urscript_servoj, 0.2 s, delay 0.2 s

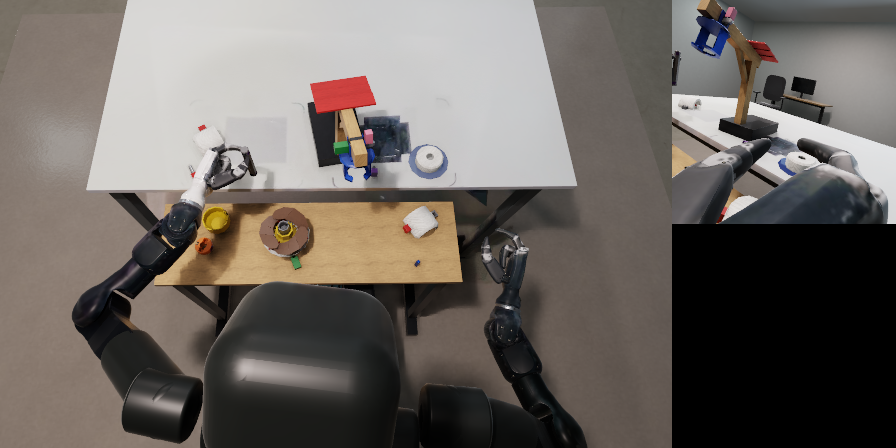R joints 8 -49 20 -10 32 -21 -39, 381 -377 146, 78 61 15, 58 -79 22, 20, tips -1 91 168, 6 136 173, -6 102 117, -26 105 118, -44 107 116. L joints -33 48 -36 -8 -50 14 24, 528 185 200, 46 -89 1, 89 46 0, 16, tips -6 85 180, -5 127 183, 9 98 122, 27 101 123, 45 104 119. Camera 12 -37 1085, 37 1 -93, 4 -100 0
servoj([0.1434, -0.8618, 0.3517, -0.1680, 0.5529, -0.3751, -0.6814]) # right
rq_move(199) # right
set_thumb([-0.001, 0.091, 0.168]) # right
set_index([0.006, 0.136, 0.173]) # right
set_middle([-0.006, 0.102, 0.117]) # right
set_ring([-0.026, 0.105, 0.118]) # right
set_little([-0.044, 0.107, 0.116]) # right
servoj([-0.5802, 0.8308, -0.6261, -0.1319, -0.8722, 0.2479, 0.4256]) # left
rq_move(209) # left
set_thumb([-0.006, 0.085, 0.180]) # left
set_index([-0.005, 0.127, 0.183]) # left
set_middle([0.009, 0.098, 0.122]) # left
set_ring([0.027, 0.101, 0.123]) # left
set_little([0.045, 0.104, 0.119]) # left

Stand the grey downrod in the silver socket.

rq_move(181) # right
set_thumb([-0.001, 0.092, 0.167]) # right
set_index([0.006, 0.135, 0.172]) # right
servoj([-0.6103, 0.9062, -0.7350, -0.0762, -0.8949, 0.0807, 0.1259]) # left
rq_move(255) # left
